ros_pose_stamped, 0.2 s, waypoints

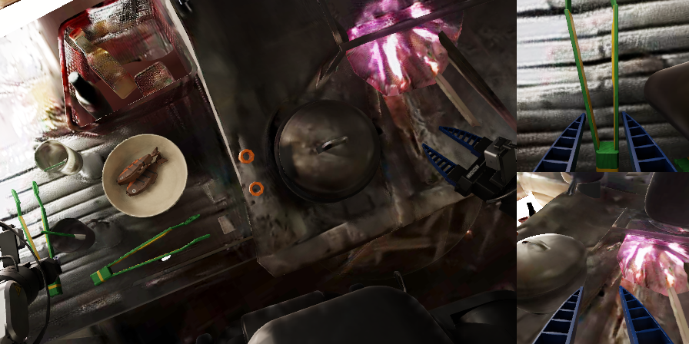R 299 -401 152, 85 41 -34, 44 -90 0, 46. L 344 481 -63, 30 0 -95, 2 -100 0, 46. Camera 183 9 1001, 19 -7 -98, -32 -95 0
right_pose: {position: {x: 0.2988, y: -0.4009, z: 0.1522}, orientation: {x: -0.796, y: -0.185, z: -0.561, w: 0.129}}
right_gripper: {position: 0.0459}
left_pose: {position: {x: 0.3435, y: 0.4807, z: -0.0634}, orientation: {x: -0.988, y: -0.012, z: -0.153, w: 0.000}}
left_gripper: {position: 0.0462}

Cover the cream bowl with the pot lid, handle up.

right_pose: {position: {x: 0.2994, y: -0.4013, z: 0.1525}, orientation: {x: -0.797, y: -0.184, z: -0.561, w: 0.129}}
right_gripper: {position: 0.0474}
left_pose: {position: {x: 0.3277, y: 0.4649, z: -0.0134}, orientation: {x: -0.988, y: -0.014, z: -0.152, w: -0.002}}
left_gripper: {position: 0.0466}
